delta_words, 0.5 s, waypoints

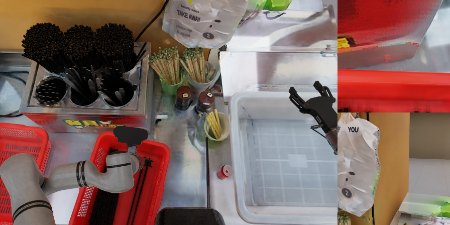R 374 637 303, -22 29 93, 97 -1 24, 66. L -95 922 159, 5 97 22, 98 0 -21, 18. Camera 975, 0 94 35, 100 0 0

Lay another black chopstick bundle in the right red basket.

L left 10 up 130 away 50 tipaway 10 ccw 1 open 1
